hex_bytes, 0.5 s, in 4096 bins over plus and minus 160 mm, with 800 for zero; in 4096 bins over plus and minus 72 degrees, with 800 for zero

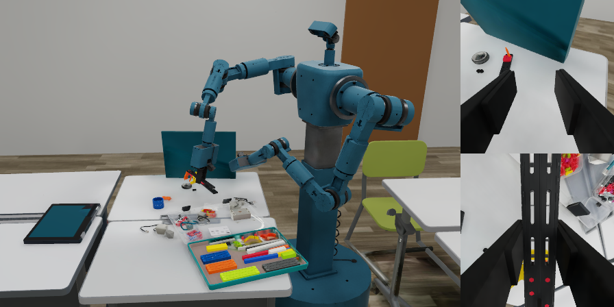R -128 755 1740, -19 98 -9, -49 -17 -85, 24. L 30 753 1873, -41 54 74, 87 0 49, 36. Camera 876, 0 34 94, 100 0 0

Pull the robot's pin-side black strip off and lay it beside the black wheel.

6ED690ACA8B784C6DCFFF800800800800800800816
